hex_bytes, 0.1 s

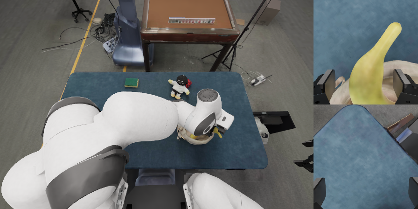R 549 525 25, 0 100 0, -69 0 -73, 85. L 308 700 162, 40 90 -17, -60 12 -79, 60. Camera 848, -1 91 41, 100 1 0

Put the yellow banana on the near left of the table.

8008008008008008000048008008008008008004B4
